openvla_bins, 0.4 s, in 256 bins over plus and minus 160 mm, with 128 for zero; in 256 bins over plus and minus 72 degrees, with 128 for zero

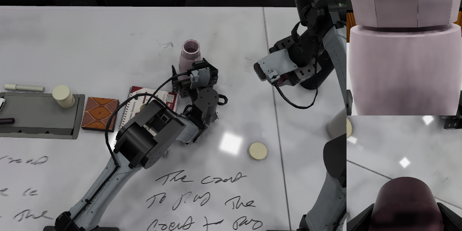R 267 -107 795, -15 30 94, -47 -86 20, 56. L 49 -154 997, -28 -87 40, 96 -25 11, 97. Camera 900, -1 -42 -91

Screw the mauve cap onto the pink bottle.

128 128 128 128 128 128 41 128 128 128 128 128 128 98
